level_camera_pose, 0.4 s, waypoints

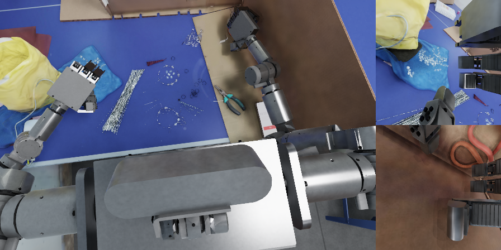R 268 856 579, 63 68 37, 21 31 -93, 74, tips -58 -50 146, -81 -137 145, -56 -154 142, -5 -90 64. L -348 742 276, -16 97 19, 13 -17 98, 22, tips -57 92 119, -57 117 115, -34 140 123, -11 105 32. Camera 910, 0 99 17, 100 0 0
R567714395563568537521531407074t500500500i500500500m500500500r500500500 L413685319484597519513483598022t500500500i500500500m500500500r500500500

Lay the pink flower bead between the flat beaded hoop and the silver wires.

R566714394563568536521530407075t500499500i500501500 L413685319484597519513483598023t500500499r500500501
